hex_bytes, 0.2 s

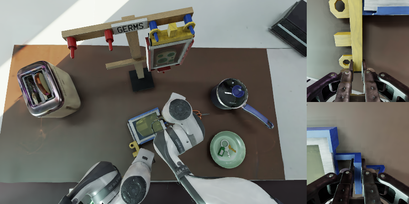R 93 739 36, -1 100 -1, 93 1 38, 12. L -40 728 -213, 2 100 -8, 92 1 39, 18. Camera 763, 2 99 15, 100 -2 0

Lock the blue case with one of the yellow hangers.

800800800800800800FFF83B7FC7F98058117FCFFC
